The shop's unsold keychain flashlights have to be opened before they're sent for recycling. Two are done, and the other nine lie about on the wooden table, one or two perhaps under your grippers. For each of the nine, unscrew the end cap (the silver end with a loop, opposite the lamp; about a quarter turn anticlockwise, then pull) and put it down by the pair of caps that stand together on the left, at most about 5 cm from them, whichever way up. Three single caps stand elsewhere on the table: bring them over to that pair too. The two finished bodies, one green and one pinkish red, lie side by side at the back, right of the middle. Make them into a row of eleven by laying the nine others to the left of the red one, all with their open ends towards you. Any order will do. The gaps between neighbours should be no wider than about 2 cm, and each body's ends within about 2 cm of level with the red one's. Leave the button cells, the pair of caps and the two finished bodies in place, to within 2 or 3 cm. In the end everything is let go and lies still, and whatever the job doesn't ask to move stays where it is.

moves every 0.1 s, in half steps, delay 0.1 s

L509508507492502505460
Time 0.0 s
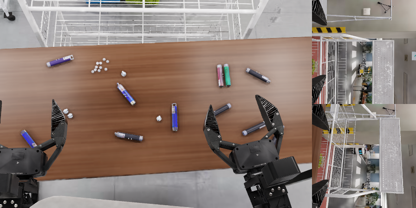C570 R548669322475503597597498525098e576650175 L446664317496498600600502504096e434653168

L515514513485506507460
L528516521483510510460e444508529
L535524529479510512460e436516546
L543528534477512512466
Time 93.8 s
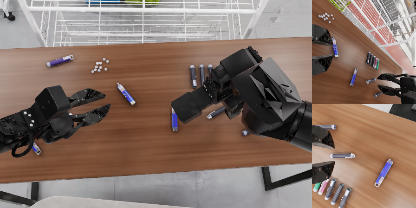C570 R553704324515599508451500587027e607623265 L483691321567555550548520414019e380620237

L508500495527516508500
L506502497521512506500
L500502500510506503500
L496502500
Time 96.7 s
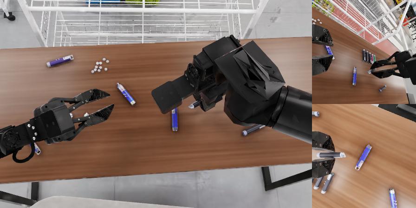C570 R533702328501600504449497586012e598623273 L486691322569550552537537415019e381621238

R432484522497498514490 L527494508509506505500
R440486522497498514490 L525494510509506505500
R448488519497500514490 L525494510509506505500
R455490516497500514490 L525496510507506505500
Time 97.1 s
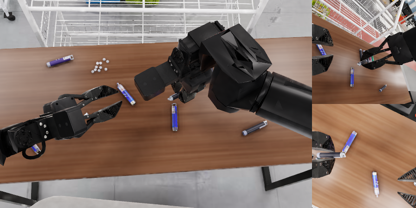C570 R521699331491600502448494585012e592624276 L491690324569550552531544416019e383623241

R463490513497498514490 L525498510507506505500
R471494509497498514490 L525498512509506505500
R473496509495498514490 L523500510507506505500
R476496506495498513490 L523500510507504505500
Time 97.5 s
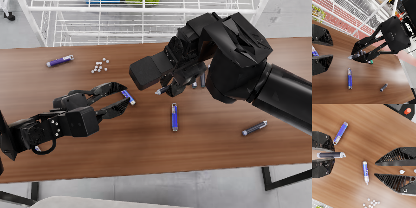C570 R515698333482598499447491585012e591625277 L495690325569550552526549417019e385624244

R479496508497500512490 L521500510509504505500
R478496506497500514490 L521502508507506505500
R482498504495500514490 L515504511507506505500
R490500503497500508490 L511500507504504504500
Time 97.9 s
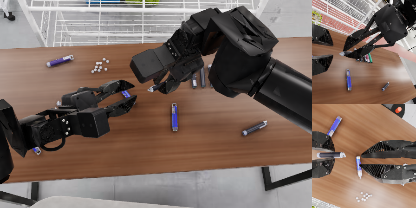C570 R511697334472596496448488584012e590626276 L498690327569550552521554419019e388626247

R490500505499500508490 L511502505504502502500
R484498503497498512490 L513504507504502504500
R492498503497498508490 L510504503
R492500503499500506490 L509502505
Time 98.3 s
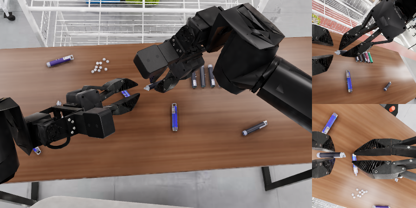C570 R509697334467594495448486584012e590627276 L500691328569550552519556420019e389626249

R488498503499500508490 L509504505
R492500501499500506490 L506504503
L504502502
hold
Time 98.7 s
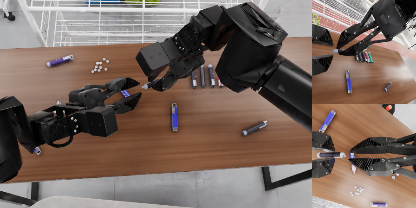C570 R508697335463593494448485584012e590627276 L500692329569551552519557420019e390627249

L504498500
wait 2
L506502501
L510506503
L513508505
L511508507
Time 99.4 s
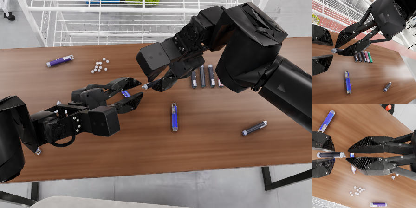C570 R508697335463593494448485584012e590627276 L502692330569550552519557420019e391628250

L509508505
L509508505
L506504503500500500480
L504500502500502500480
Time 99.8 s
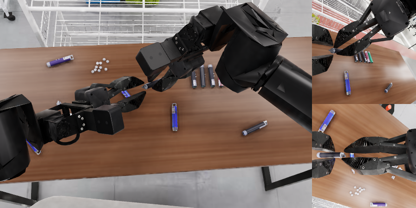C570 R508697335463593494448485584012e590627276 L503694331569551552519557420012e392628251

L502500500500500500488
hold
hold
hold
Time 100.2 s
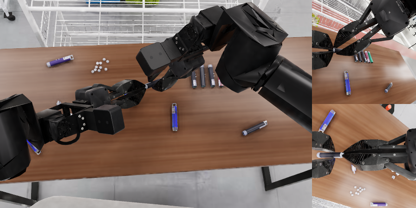C570 R508697335463593494449485584012e590627276 L503694331569551552519557420003e393629251

L502500500468476475498
L502500500435454450498
L502500502429448444498
L502498502429446444498
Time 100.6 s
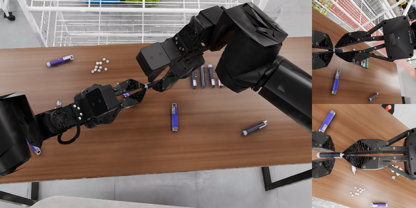C570 R508697335463593494449485584012e590627276 L503694330569550552553514416003e393632248

L502498502427446445498
L502498502427448445498
L502498504429446444498
R500500502 L502500502429446444498
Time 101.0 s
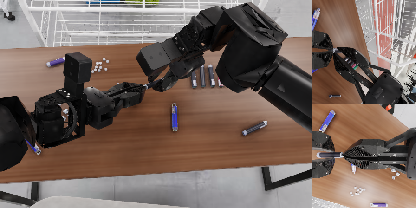C570 R508697335463593494449485585012e590627276 L503694330569551552572447455002e396639243

L502500502427446445498
R500500500 L502500502427446445498
R500500500 L500498500461470468498
R500502502 L496496496493492491498
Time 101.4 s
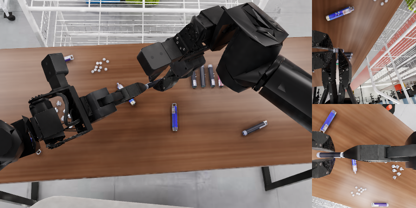C570 R508697335463593494449485584012e590627276 L503694330569550552554416509002e397644238

R511508509 L485490491
R524512516 L477486486
R536516521506492495490 L459492490501506506498
R538514521511484493490 L443504495503512514498
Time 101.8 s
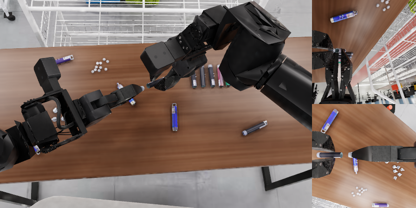C570 R511698337463593494445483582012e590627276 L499693327570551550555417509002e394642236

R540514518515478489490 L432510506508514519498
R540514516517474486490 L430516508506516524498
R538514519517472486490 L432518508506518524498
R538516519517472486490 L433518510506518522498
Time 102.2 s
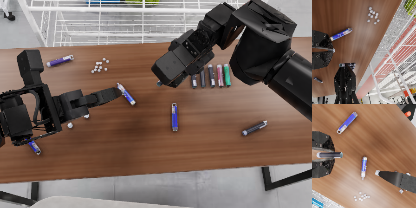C570 R517701340471596499429479567012e591624277 L486696328567560544567426497002e389635238

R540516518517472486490 L430522508506518522498
R540514516515472485490 L431520510506518522498
R540514518515472485490 L432520508504520520498
R536516519515472485490 L433520510504520520498
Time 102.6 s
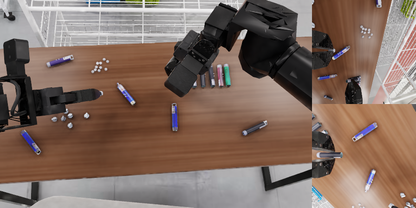C570 R523704343479598505414479546012e591622278 L473700328564568536576437484002e387629241

R532518515513472485490 L437518510506520520498
R527516514513470485490 L445516509506520520498
R525516512512470483490 L454514506504522518498
R521518510510470481490 L464512505504522518498
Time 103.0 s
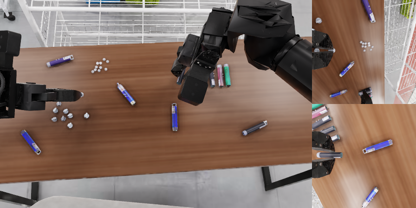C570 R528707345488599511404486524012e589619280 L461705329559576528580449469002e387625246

R515518507510470481490 L472512507504522518498
R513516507510470483490 L478510504501524516498
R511516505507474485490 L480510504501524514498
R509514505507480485490 L482510506503524514498
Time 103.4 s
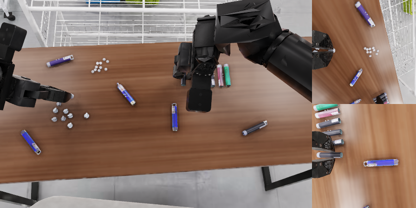C570 R529710346496599515400496501012e586618283 L456707329553582520579460454002e389622252

R506514503505490491490e488508501 L486512501501524516498
R504512502 L494512501501524514498
R504510500 L498506502501516508498
R506504503 L498508500501512506498
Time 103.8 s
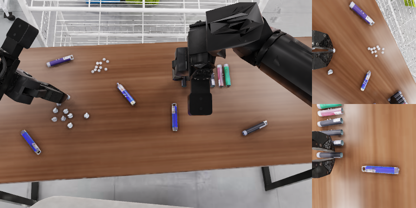C570 R529712346498598517400499496012e584618283 L454710329548587513574467441002e392620257

R506502503 L496512502501516508498
R506502503 L502508502501510506498
R506502503 L502504504
R506502503 L500508500
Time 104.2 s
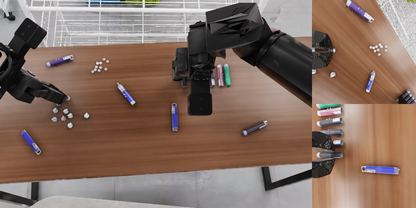C570 R529713346498598517400499496012e584619283 L453712329545589510571471436002e394619259

R506502503500500498514 L500506500500500498514
R504500502500500498506 L502504500500500498512
L500502502500500500509
hold
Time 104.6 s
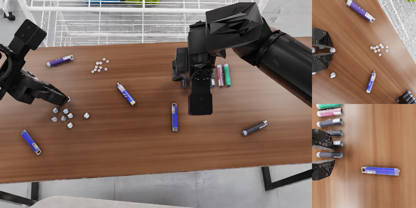C570 R530713346499599517400500496018e584619283 L453713329546588510571470437013e394620259

hold
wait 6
R500488498
R500476498
R500468500
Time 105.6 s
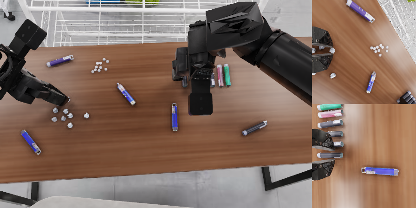C570 R530711346500599517400501496018e585618283 L453713329546588510571470437013e394620259

R500466500
R500474500
R498480500
R500490500
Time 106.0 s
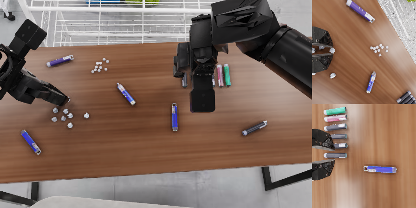C570 R530706346500599517400501496018e586616283 L453713329546588510571470437013e394620259

R500496502
hold
hold
Re503472510
Re502442518
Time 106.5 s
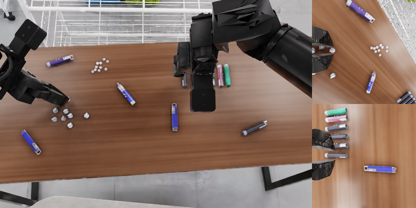C570 R529705345498599517400499496018e586613284 L453713329546588510571470437013e394620259

R506496503e496430522
R509496505e490430521
R506498503e482430520
R506498503e476432518
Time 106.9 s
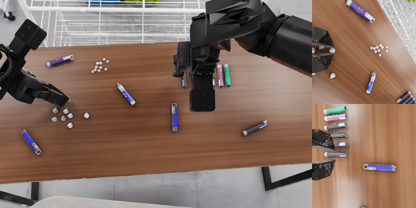C570 R529705345498599517400499497018e584600288 L453713329546588510571470437013e394620259

R506496503e469434517
R506496503e463436513
R506498503e473456509
R508498503
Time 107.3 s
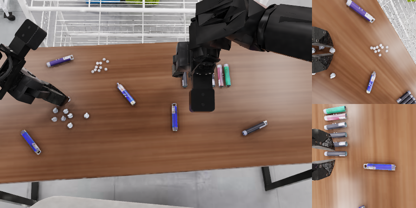C570 R530705346499598517400500496018e579590291 L453713329546588510571470437013e394620259

hold
hold
hold
R486500497499512506509 L496484498
R475500494497522510509 L494470499
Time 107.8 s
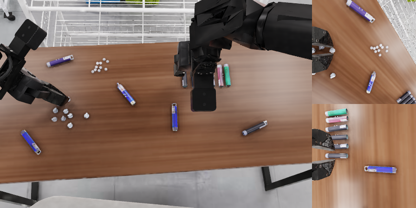C570 R529705346499598517400499500020e579588291 L454712329546588509571470436013e393619259

R463500487497528512507 L496462498504500498500
R452500484495534513500 L504464496508500495500
R448502481493536515500 L513470493509502493506
R448502483495534514500 L523476490511502493506
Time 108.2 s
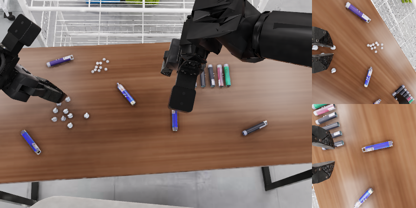C570 R519704344492598516405488528026e580591290 L455704329549586514570471434016e389617255

R450502483493534513500 L527480487513502493505
R448500481493534515500 L529482487513502491500
R446500483493534515500 L529484487511502491500
R446500481491534515500 L529486487511502493500
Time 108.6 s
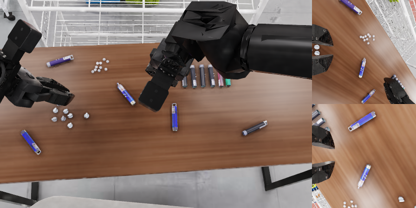C570 R510704341487598514415482550026e579594291 L460701327554582521567474431019e386618251

R452500484491534513500 L531486487511500493500
R457500486491534513500 L531488485511500493500
R463500487489534513500 L531488485513502493500
R469500489489534513500 L531488487513502493500
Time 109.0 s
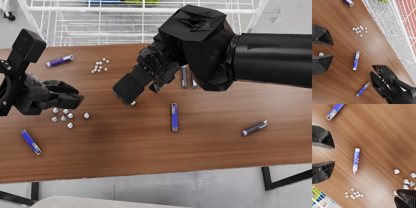C570 R502704338481598511436479574026e577599291 L468697325559576529565477428019e383619246

R473500492489536513500 L529490487511502493500
R473500490489534513500 L529490487511500493500
R475500492489534513500 L529490489513500493500
R477500492487534513500 L529490487513502493500
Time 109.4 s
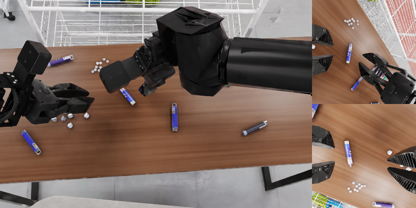C570 R498704337475596509456480588026e577603290 L473695324562570535564481426019e382620242

R479500494487534513500 L525492488514500495500
R482500496487534511500 L523494486512500495500
R486500497487530509500 L521494486511500493500
R486500497489526509500 L517496490512500495500
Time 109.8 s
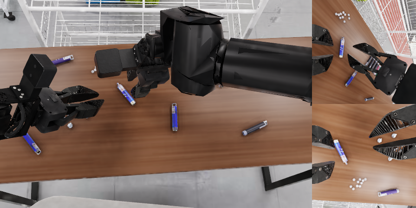C570 R494704336470595507480487597026e576607289 L479693323566562542563486424019e381621239

R492500501483552508500 L515498489512500495500
R496500500476572506500 L515496491512500495500
R492498499484550505500 L507502491506500497500
R494500499480554506500 L507500493508500495500
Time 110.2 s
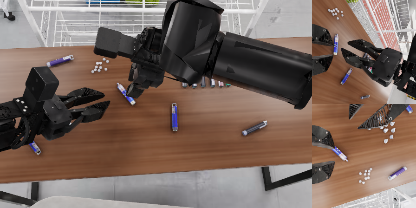C570 R493704336469595507519499598026e573614288 L482692321568557547562489423019e381622236

R498502498473578509500 L508496495512500495500
R496502500483550508500 L503504492506498497500
R495504494479552508500 L503500494506498497500
R496500498472576507500e464550481 L508498495508500497500
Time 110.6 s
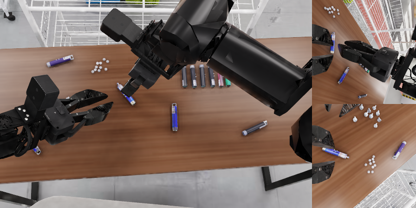C570 R494703337469595509558512580026e568623286 L484691321569551551562493422019e380623235

R495504492477552508500e479530488 L503502494
R506508499488524501500 L500502496
R500504500498506500500
hold
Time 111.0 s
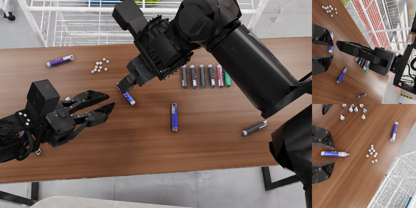C570 R493704336469595507575520564026e564627284 L484691321570550552562494422019e380624234

hold
hold
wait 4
R496510500
R490520501500502500500
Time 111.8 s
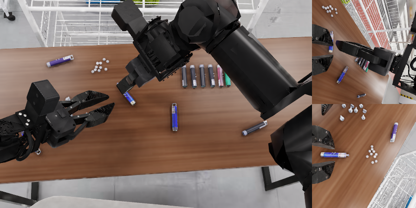C570 R493704337468594508575520563026e564628284 L484691321570550552562494422019e380624234

R486530497
R486534495498502500500e497488506
R492532497e503486508
R508530503
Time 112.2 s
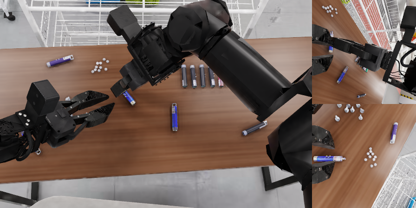C570 R490711336467594507576521562026e563627284 L484691321570550552562494422019e380624234

R506520501
R502514500
R500508498500500500473
R500504498500500500473e502492504
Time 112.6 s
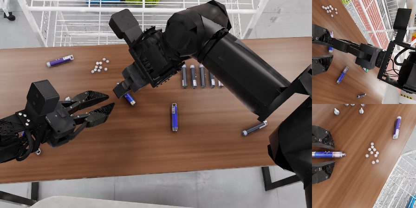C570 R490713336467594508576521562015e563627284 L484691321570550552562494422019e380624234

R500502498498500500482e503490506
R506502501500500498488
R504502502500500498488
R502502500500500498488
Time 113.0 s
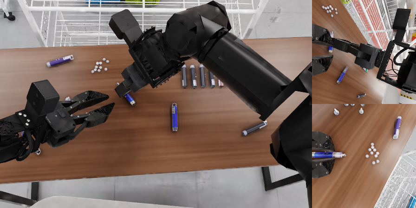C570 R490713336468594507576521561012e564626285 L484691321570550552562494422019e380624234

R502488500
R502472498
R502464500502488504490
R506464499503478506490
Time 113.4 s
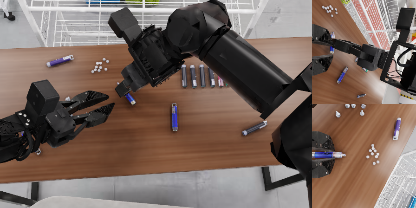C570 R490709336466594506574522564012e565624286 L484691321570550552562494422019e380624234

R512474497505470506490e532456515
R510482497507466507490e534454515
R518488498509464505490
R516488495507464507490
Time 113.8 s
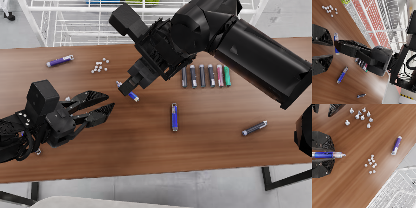C570 R492705335460592501555524580012e571617288 L484691321570550552562494422019e380624234

R513488493507466507490 L508500499
R515490493509466507490 L514498499502500502500
R513490493509466509490 L520496496
R515492493507466511490 L522494496502504500500
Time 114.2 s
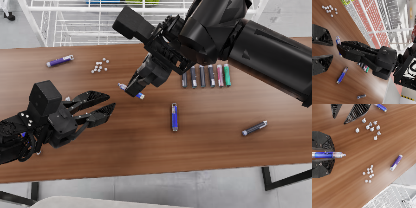C570 R494702333454588495531522592012e578612287 L486691320569550552563495422019e381624235

R517492490507466511490 L522496496502504502500
R519494490509468511490 L522496496
R515494491509468511490 L522496496504502502500
R517496490509468511490 L520496498
